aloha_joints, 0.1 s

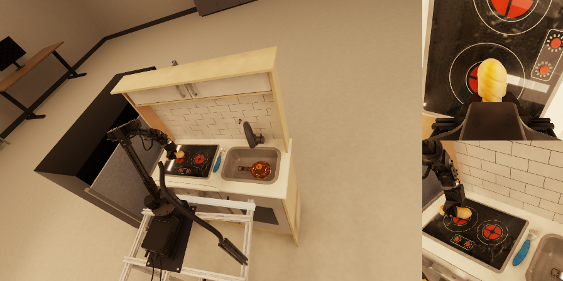R joints 28 27 23 1 37 101, 281 151 110, 1 1 -100, -96 -26 -1, 24. Camera -208 -498 837, 56 45 -70, 27 -89 -36
[0.495, 0.480, 0.399, 0.021, 0.653, 1.771, 0.43]

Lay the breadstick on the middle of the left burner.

[0.483, 0.529, 0.374, 0.027, 0.622, 1.751, 0.32]
